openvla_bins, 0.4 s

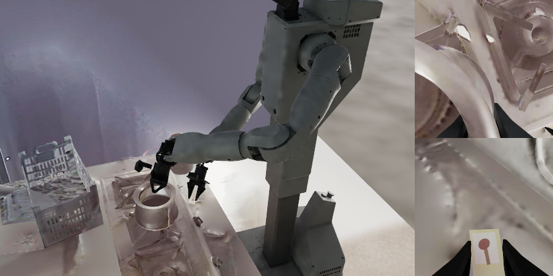R -68 283 2020, -28 94 -21, -93 -21 32, 31. L -213 204 1720, -35 77 54, 4 -56 83, 23. Base. Head 0 54. Camera 1393, 0 -83 -56

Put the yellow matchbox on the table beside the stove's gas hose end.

129 125 125 128 127 128 73 128 124 125 125 127 128 47 128 128 128 128 128
